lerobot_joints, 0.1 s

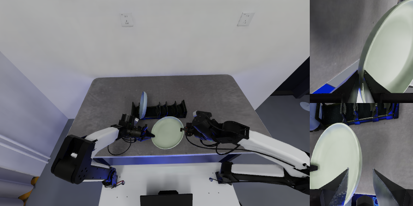R joints 60 58 60 -55 20 57, 188 -110 219, 56 30 -77, 2 -94 -35, 30. L joints -20 79 32 -9 55 -41, 207 74 106, 1 -88 -48, 7 -48 88, 5. Camera -114 59 799, 64 -1 -77, -3 -100 -2
{"right_j1.pos": 60.4, "right_j2.pos": 58.4, "right_j3.pos": 59.6, "right_j4.pos": -55.4, "right_j5.pos": 19.8, "right_j6.pos": 56.7, "right_grip.pos": 36, "left_j1.pos": -19.5, "left_j2.pos": 79.5, "left_j3.pos": 32.3, "left_j4.pos": -8.9, "left_j5.pos": 54.9, "left_j6.pos": -40.9, "left_grip.pos": 7}

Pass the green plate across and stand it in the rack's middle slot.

{"right_j1.pos": 60.4, "right_j2.pos": 58.4, "right_j3.pos": 59.6, "right_j4.pos": -55.4, "right_j5.pos": 19.8, "right_j6.pos": 56.7, "right_grip.pos": 37, "left_j1.pos": -19.6, "left_j2.pos": 79.2, "left_j3.pos": 32.3, "left_j4.pos": -7.7, "left_j5.pos": 55.3, "left_j6.pos": -41.2, "left_grip.pos": 0}
